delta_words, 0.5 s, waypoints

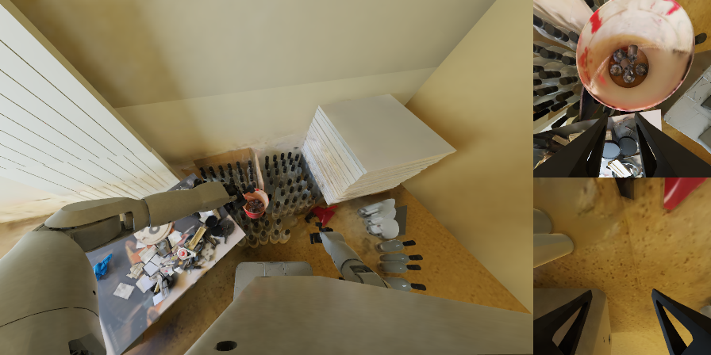R 380 1155 164, -1 100 0, 100 1 1, 89. L -139 842 327, 14 98 12, 57 3 -82, 38. Base. Camera 1002, 1 86 51, 100 -1 0

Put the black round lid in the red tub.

R right 0 L left 69 down 15 near 38 tipnear 2 cw 16 tipleft 4 open 5 B500500500
